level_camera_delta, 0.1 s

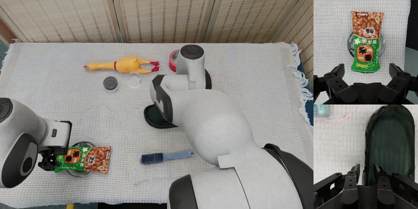R 116 847 406, 4 100 -2, 3 -2 -100, 27. L -318 724 169, 0 100 0, -1 0 -100, 85. Camera 893, 0 91 42, 100 0 0

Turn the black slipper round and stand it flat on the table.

R495498501501502505473 L500500500500500500501
